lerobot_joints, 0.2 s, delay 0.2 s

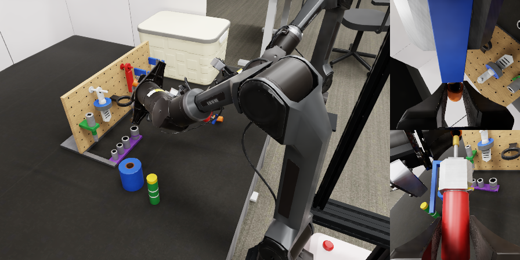R joints 60 91 -43 54 -21 -18, 280 21 185, 68 56 -48, 41 -83 -38, 38. L joints -18 97 -52 38 -34 96, 428 67 248, 74 -64 -21, 24 54 -81, 20. Camera 50 620 639, 29 -71 -64, -93 -38 1
{"right_j1.pos": 60.2, "right_j2.pos": 91.3, "right_j3.pos": -43.1, "right_j4.pos": 54.5, "right_j5.pos": -20.9, "right_j6.pos": -18.4, "right_grip.pos": 38, "left_j1.pos": -18.0, "left_j2.pos": 97.1, "left_j3.pos": -52.0, "left_j4.pos": 38.2, "left_j5.pos": -33.9, "left_j6.pos": 96.1, "left_grip.pos": 20}

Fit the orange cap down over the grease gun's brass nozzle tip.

{"right_j1.pos": 60.2, "right_j2.pos": 91.3, "right_j3.pos": -43.1, "right_j4.pos": 54.5, "right_j5.pos": -20.9, "right_j6.pos": -18.4, "right_grip.pos": 0, "left_j1.pos": -18.5, "left_j2.pos": 96.5, "left_j3.pos": -51.3, "left_j4.pos": 37.1, "left_j5.pos": -35.3, "left_j6.pos": 97.1, "left_grip.pos": 0}
